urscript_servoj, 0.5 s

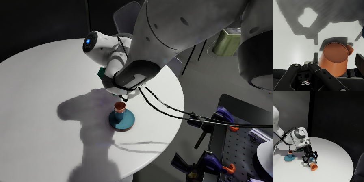R joints 42 60 -46 -103 0 130 124, 578 -151 33, -22 -66 -72, 90 -43 12, 70. Camera 338 429 519, 28 -68 -68, -88 -46 10
servoj([0.7245, 1.0432, -0.8107, -1.7899, 0.0023, 2.2773, 2.1689])
rq_move(53)

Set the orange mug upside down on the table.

servoj([0.7235, 1.0293, -0.8102, -1.8072, 0.0011, 2.2930, 2.1595])
rq_move(133)
